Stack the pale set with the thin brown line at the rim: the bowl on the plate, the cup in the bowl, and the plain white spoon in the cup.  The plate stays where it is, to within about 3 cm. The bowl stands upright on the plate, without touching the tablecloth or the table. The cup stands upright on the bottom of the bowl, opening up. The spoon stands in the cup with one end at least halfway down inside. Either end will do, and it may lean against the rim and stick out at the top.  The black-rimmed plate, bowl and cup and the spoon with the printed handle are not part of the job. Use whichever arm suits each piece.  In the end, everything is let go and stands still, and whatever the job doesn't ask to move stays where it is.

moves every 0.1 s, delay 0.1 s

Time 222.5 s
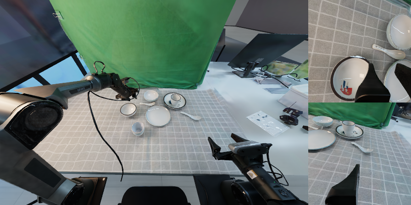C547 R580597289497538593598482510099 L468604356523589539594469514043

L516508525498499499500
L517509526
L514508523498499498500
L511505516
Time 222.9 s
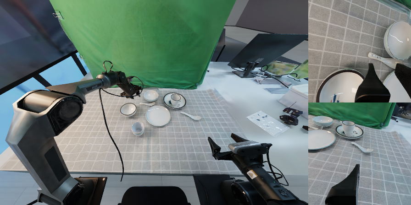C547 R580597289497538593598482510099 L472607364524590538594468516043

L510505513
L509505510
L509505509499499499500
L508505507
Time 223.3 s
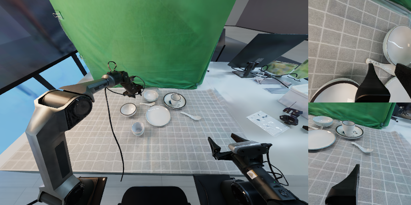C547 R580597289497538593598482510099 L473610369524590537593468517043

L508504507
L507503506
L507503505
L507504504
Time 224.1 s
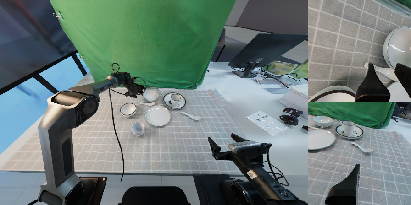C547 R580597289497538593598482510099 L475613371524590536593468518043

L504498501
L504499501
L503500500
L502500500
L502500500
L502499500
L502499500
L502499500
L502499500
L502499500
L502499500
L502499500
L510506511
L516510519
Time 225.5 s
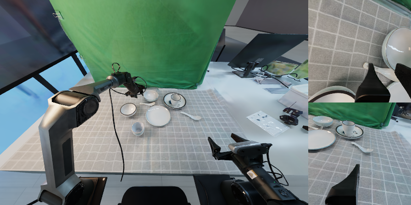C547 R580597289497538593598482510099 L476613372525590537593467518043

L517514521
L512512514
L507512509
L505512507
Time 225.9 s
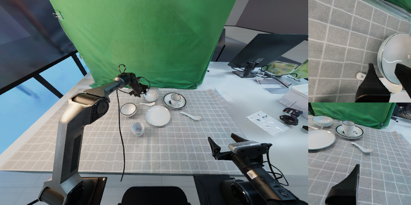C547 R580597289497538593598482510099 L481617378525590536593467518043

L504512507
L504511506
L503509505
L502505504
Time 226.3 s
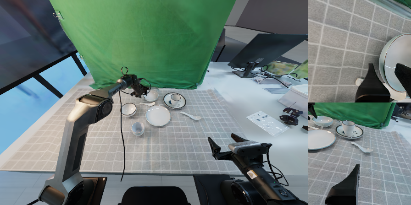C547 R580597289497538593598482510099 L482621380524590536593468518043

L502505504
L502505504
L503506505
L503506505
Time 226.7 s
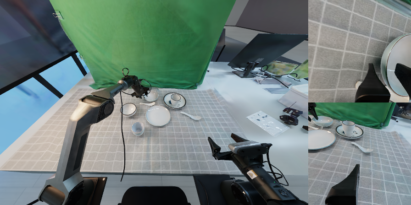C547 R580597289497538593598482510099 L483623381524590535593468518043

L502503504
L501501503
L501499503501499500460
L501498503501499500460
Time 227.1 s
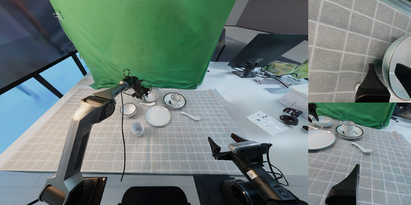C547 R580597289497538593598482510099 L483625381524590535593468518036

L501499502501500500472
L500499501500500500492
L500499501500500500495
L500499501500500500495
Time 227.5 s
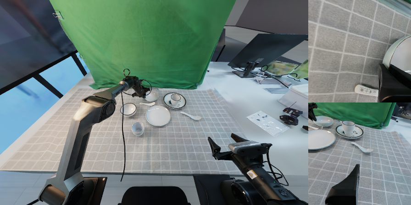C547 R580597289497538593598482510099 L483624382524590536593468519006

L500500501500500500495
hold
hold
hold
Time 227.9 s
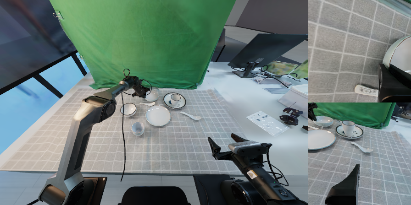C547 R580597289497538593598482510099 L483624382524590535593468519006

hold
L500490499
L501481497
L503466486501503500495
L507452476502505499495
L510450468503508498495
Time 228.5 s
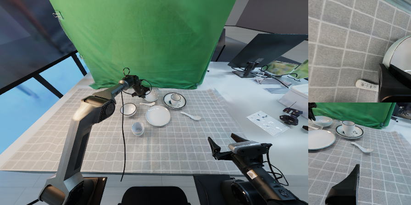C547 R580597289497538593598482510099 L483622379523592533594470519006

L512454464503509498495
L513464465503509498495
L513473463503509497495
L514477462503510497495
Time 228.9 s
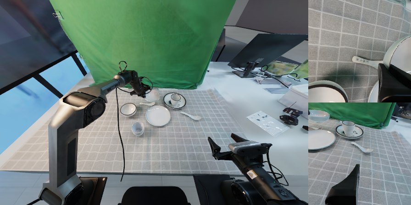C547 R580597289497538593598482510099 L485611367525592530595471510006

L514479463503509497495
L514483463503509497495
L515487461504509496495
L514491462504509496495
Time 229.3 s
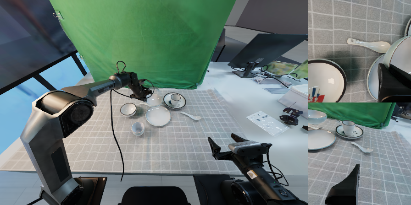C547 R580597289497538593598482510099 L489608354528592526596471499006

L513498467503508496495
L511502473503506497495
L510504478503505497495
L508503483503503497495
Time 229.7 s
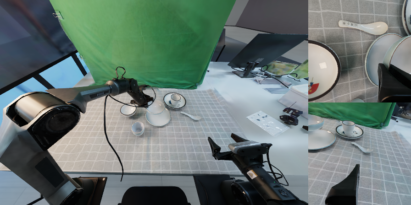C547 R580597289497538593598482510099 L492610342531592523595471490006

L507499488504502496495
L506499493504501496495
L505499497503501496495
L505499499503500497495
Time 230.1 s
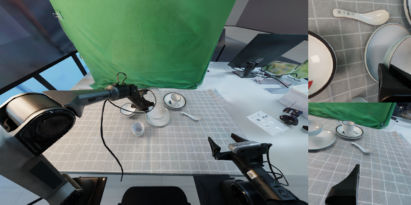C547 R580597289497538593598482510099 L493614337532592523595470487006

L504499499503500497495
L504500499502500497495
L503499499502500497495
L504499500502499497495
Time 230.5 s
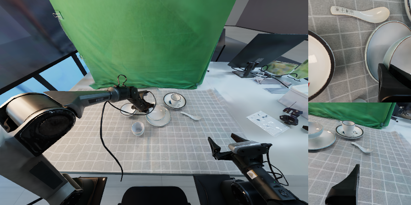C547 R580597289497538593598482510099 L493616337533591523594470486006

L503500500502499498495
L503499501
L503498501
L502498501
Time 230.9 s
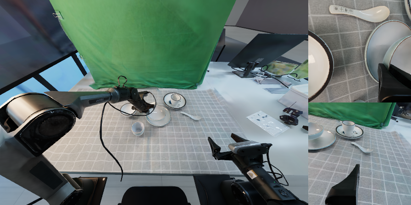C547 R580597289497538593598482510099 L493616336533591524594469485006

L502498500
L502498500
L502498500
L502497501
L503497501
L503497501
L502497501
L502497501
L502497501
L502497501
R500501503492500499500 L508501509
R500503505484500497500 L514505518
R501502509480499496500 L514510518
R501501511479499495500 L511511514
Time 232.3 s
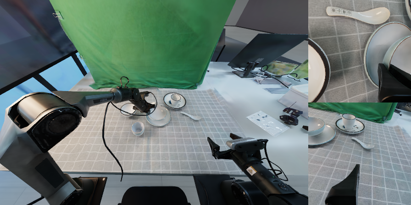C547 R580599290498548588598482513099 L495619339534591524594469485006

R502503514478498494492 L506509508
R503504516478497493492 L505506505
R504504519478494492491 L504500504
R504504522479493493494 L503499503
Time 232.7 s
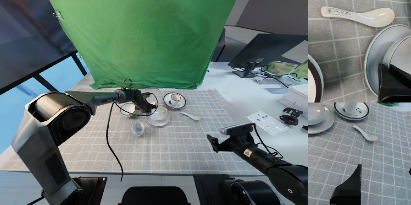C547 R580600294500569573596480520090 L497622341534591524594469486006

R503505524480490494490 L502499502501500499525
R503505525481488495492 L502499502500500499525
R504506527482484496489 L502499501500500499518
R503506528483482497492
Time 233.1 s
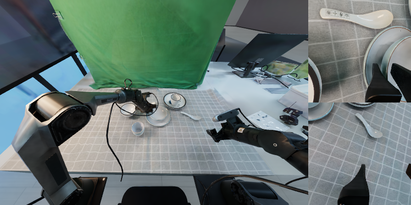C547 R582602302498584555591479535078 L497622341535590525594468486029

R502507529486480499490 L499496499
R502507528488479501493 L496491497
R501508528491478503493 L493483495
R500509529492477505500 L490476492
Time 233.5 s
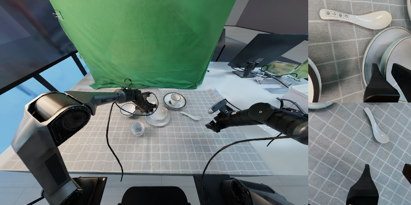C547 R583605312489592538581486557065 L498621341535590525594468486030

R499509526495479506500 L485475481500500503509
R498509522496481506500 L480476472501499506509
R498509519497483506500 L477479465502498508500
R498506511498489504500 L484487474501499506500
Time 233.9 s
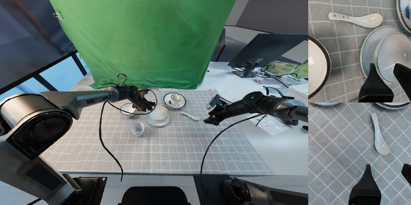C547 R583608321476593529567494574062 L494612336534590528594469486038

R497506508498491504500 L485490472501499507529
R496508508498491505500 L483491467502499509529
R496510510498490505500 L481489459502498510516
R497507506499493504500 L484492470502498508500
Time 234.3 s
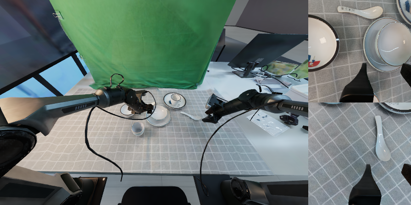C547 R582611325469592524558498581062 L490607327527591531596476486066

R497504503499495503500 L484493470502498509530
R498502501499497503500 L482494467503498510530
R498503501498497503500 L479493460503497511517
R498502500499498502500 L482495471502497509500
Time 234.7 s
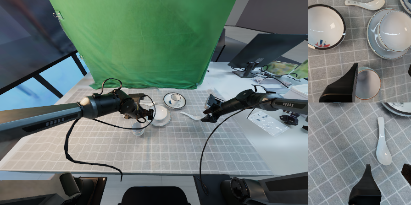C547 R581613327466591522554500584062 L487603316519592535598485487096

L482497472502497509500
L482498472502498508500
L482499470502498508500
L483500475502498508500
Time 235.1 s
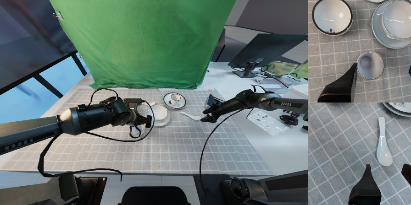C547 R581614327465591521553500585062 L483601306512592538599492488097

L485500480502498507500
L486503485502498506500
L487506488501498505500
L488507491501498505500
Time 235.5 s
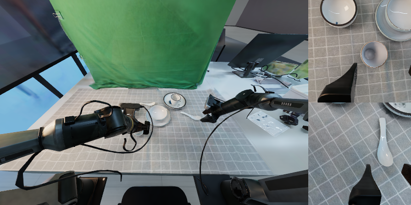C547 R581614326464591521553501585062 L481600300507591540599497490097

L488507492501499504500
L489506493501499504500
L490505495501499504500
L492506498501499504500
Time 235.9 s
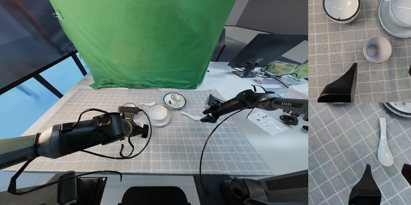C547 R581614326464591521553501585062 L479602297505591541600499490097

L492507500501499504500
L492506501501500503500
L494505501501500503500
L495504501
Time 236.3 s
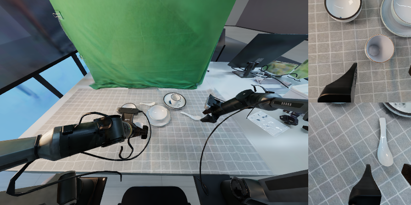C547 R581614326464591521553501585062 L478603297504591542600500491097

L495503501
L495503500
L495503500
L495503500
L495503500
L495503500
L495503500
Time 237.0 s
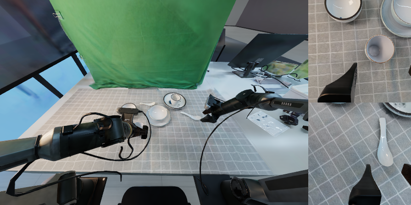C547 R581614326464591521553501585062 L478603297503591542600500491097

L496503501
L497502500
L498501500
L498501500
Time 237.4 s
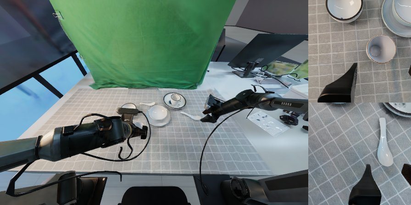C547 R581614326464591521553501585062 L478604297503591542600501491097

L498501500
L498501500
L498501500
L498501500
L498501500
hold
L504510510
L509518518
L511521522
L511514519
L509511515
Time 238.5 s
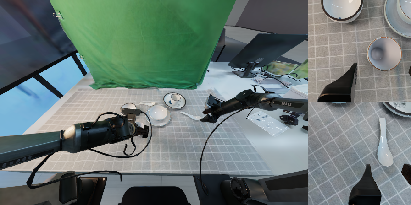C547 R581614326464591521553501585062 L479610301500591541599504490097

L508510513
L507510512
L505510511
L504509509
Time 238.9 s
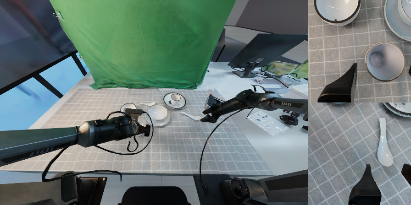C547 R581614326464591521553501585062 L480613304501591542599504490097

L503506506
L502506505
L501507505
L501509505
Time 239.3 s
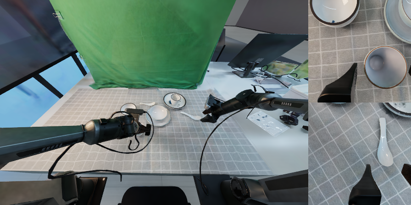C547 R581614326464591521553501585062 L481615306501591542599503490097

L501508504
L501506503
L501503502
L501502502500499499460
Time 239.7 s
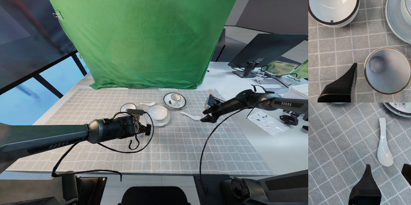C547 R581614326464591521553501585062 L481617307501591542599503490097

L501502502500499499460
L501501502500499499473
L501501501499500499485
L501501501499500499485
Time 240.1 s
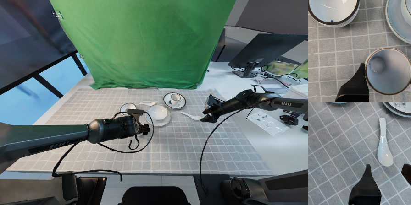C547 R581614326464591521553501585062 L481617307501591542599503490071

L501501501500500499485
hold
hold
hold
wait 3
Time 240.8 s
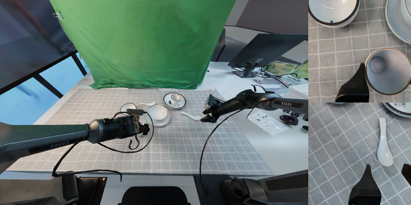C547 R581614326464591521553501585062 L481617307502591542599503490071

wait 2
L502490502
L503478503
L513461514
L523446524
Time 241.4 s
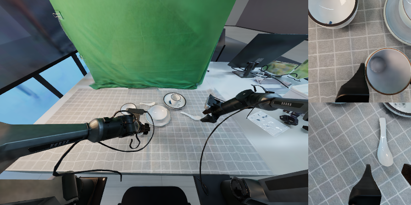C547 R581614326464591521553501585062 L482616308502591542599502490071

L528450530
L528462529
L527473527
L519481519
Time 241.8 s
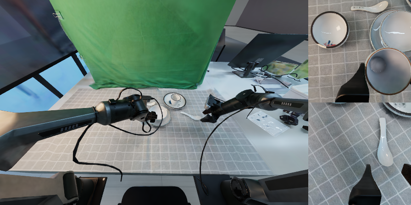C547 R581614326464591521553501585062 L491603318502591542600502491071

L520485520
L524487524
L529486529
L522487522
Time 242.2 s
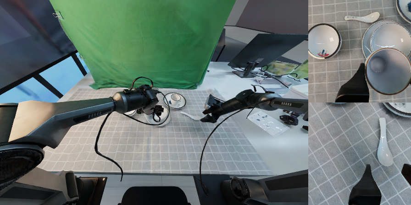C547 R581614326464591521553501585062 L499600326501591541600503491071

L521494521
L521500521
L522503522
L520502519
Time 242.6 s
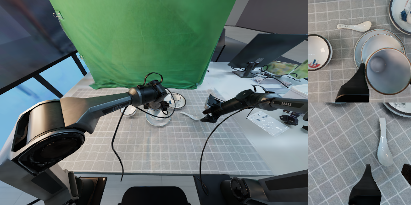C547 R581614326464591521553501585062 L506602334501591541600503491071

L513497513
L509498508
L506500505
L505501504
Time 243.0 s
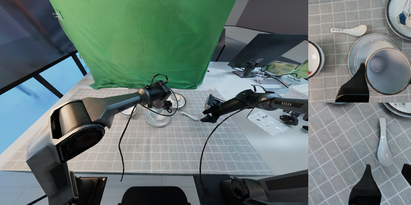C547 R581614326464591521553501585062 L510605338500591541599504491071

L506499505
L506498505
L506497505
L505494505
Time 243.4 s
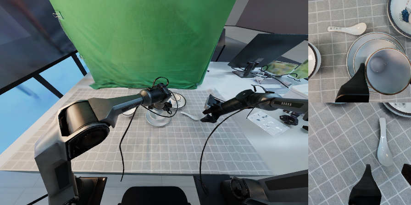C547 R581614326464591521553501585062 L511609338500592540599504490071

L504495504
L504496504
L504494503
L502493503
